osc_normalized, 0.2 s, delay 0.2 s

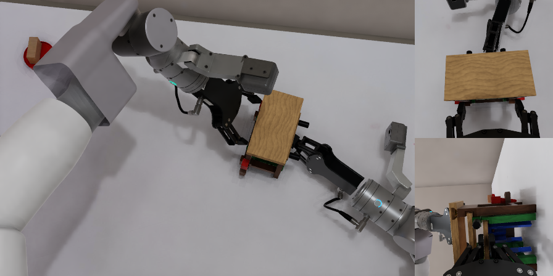R 533 -58 75, 49 87 0, 0 0 -100, 7. L 544 23 110, -9 -63 -77, -99 16 -1, 72. Camera 188 36 993, 33 5 -94, 16 -99 0

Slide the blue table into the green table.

[0.000, 0.002, 0.002, 0.000, 0.000, 0.000, 1.00, 0.000, 0.000, 0.000, 0.000, 0.000, 0.000, -0.99]
